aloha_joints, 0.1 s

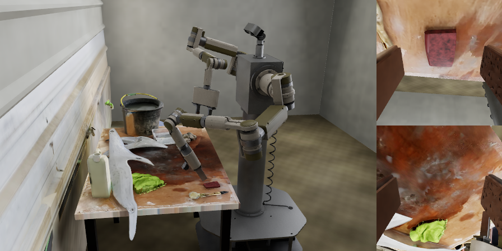R joints 18 100 -95 -82 -81 62, 309 85 242, 13 11 -99, -68 73 -1, 67. L joints 12 42 -94 -105 98 -57, 354 366 74, -48 -8 -87, 18 -98 -1, 65. Camera 565 1775 835, -10 -93 -34, -99 11 0
[0.214, 0.725, -1.645, -1.841, 1.710, -0.991, 0.77, 0.306, 1.738, -1.660, -1.432, -1.418, 1.082, 0.80]

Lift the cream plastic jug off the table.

[0.139, 0.746, -1.594, -1.890, 1.766, -0.977, 0.78, 0.306, 1.738, -1.660, -1.432, -1.418, 1.082, 0.80]
